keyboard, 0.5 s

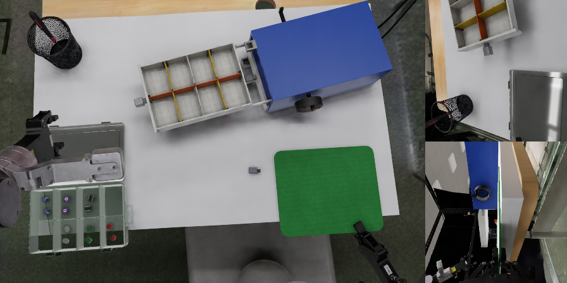R 314 814 -44, -48 0 88, -1 100 0, 2. L -288 657 130, -3 86 50, 6 50 -86, 45. Camera 816, 0 98 17, 100 0 0

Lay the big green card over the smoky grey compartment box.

R> a1 r50 w1 q1 l1 x2 L> d40 r16 s6 i3 e9 l7 x17
